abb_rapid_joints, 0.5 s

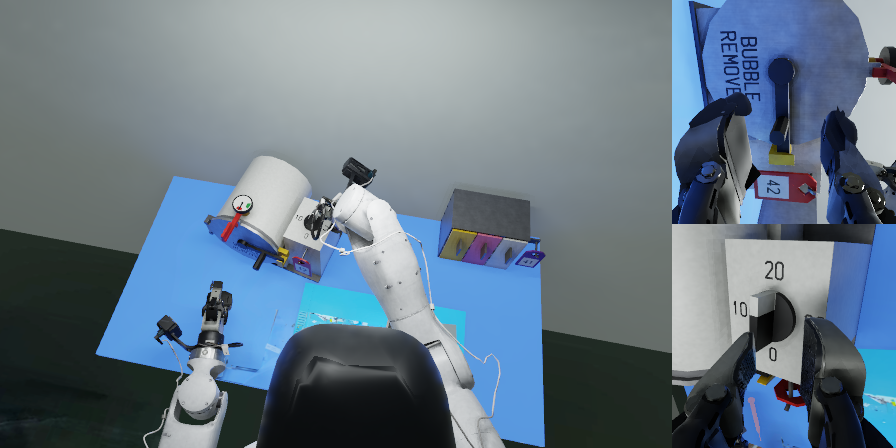R joints -24 -100 64 -61 -62 55 78, 607 39 227, 47 30 -83, -28 -84 -46, 28. L joints 108 -81 -89 -111 -6 -1 6, 442 292 132, 100 5 -8, 9 -5 100, 39. Camera 64 4 1167, 48 2 -87, 5 -100 1
T_ROB_R: MoveAbsJ [-24.5,-100.5,64.0,-60.9,-62.2,54.6,77.7], vmax, fine, tool0;
T_ROB_R: g_MoveTo 27.5;
T_ROB_L: MoveAbsJ [107.6,-81.3,-89.5,-110.9,-6.5,-1.2,5.6], vmax, fine, tool0;
T_ROB_L: g_MoveTo 39.5;

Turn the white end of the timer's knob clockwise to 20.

T_ROB_R: MoveAbsJ [-31.6,-73.8,48.7,-96.8,-67.2,48.1,87.6], vmax, fine, tool0;
T_ROB_R: g_MoveTo 27.6;
T_ROB_L: g_MoveTo 40.2;
